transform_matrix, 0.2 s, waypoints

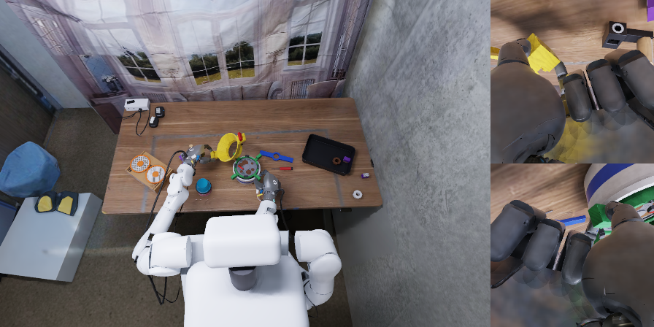R 425 -86 93, 44 39 -81, -67 74 -1, 13, tips -46 -155 228, -45 -175 229, -17 -148 130, 6 -146 128, 25 -145 122. L 574 150 76, 12 -38 -92, 94 34 -2, 38, tips -81 142 219, -83 193 220, -37 148 124, -17 150 123, 3 155 118. Camera -130 -5 1335, 46 -2 -89, -5 -100 -1
right matrix: -0.596 -0.673 0.437 0.425 -0.552 0.739 0.385 -0.086 -0.583 -0.012 -0.813 0.093; gripper: 0.013; thumb: -0.046 -0.155 0.228; index: -0.045 -0.175 0.229; middle: -0.017 -0.148 0.130; ring: 0.006 -0.146 0.128; little: 0.025 -0.145 0.122
left matrix: -0.323 0.939 0.119 0.574 0.860 0.343 -0.377 0.150 -0.395 -0.020 -0.919 0.076; gripper: 0.038; thumb: -0.081 0.142 0.219; index: -0.083 0.193 0.220; middle: -0.037 0.148 0.124; ring: -0.017 0.150 0.123; little: 0.003 0.155 0.118

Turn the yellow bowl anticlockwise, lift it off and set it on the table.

right matrix: -0.603 -0.669 0.435 0.424 -0.551 0.744 0.379 -0.090 -0.577 -0.011 -0.817 0.091; gripper: 0.000
left matrix: -0.345 0.927 0.149 0.583 0.852 0.375 -0.364 0.165 -0.393 0.001 -0.919 0.070; gripper: 0.000; index: -0.082 0.192 0.220
